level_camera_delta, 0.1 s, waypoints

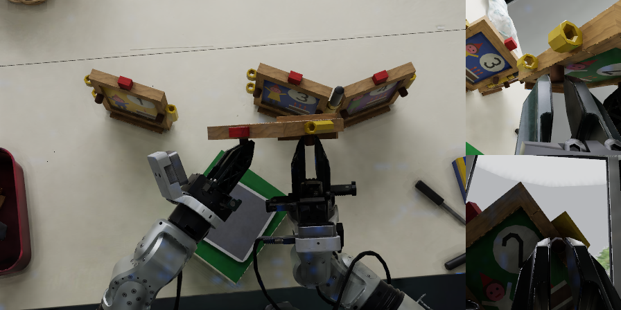R 89 686 211, -9 -71 70, 100 -9 3, 11. L 16 746 225, 59 -3 81, 34 -90 -28, 12. Camera 946, 0 96 28, 100 0 0

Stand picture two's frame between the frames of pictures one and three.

R500501501501500499489 L497500502500498500488
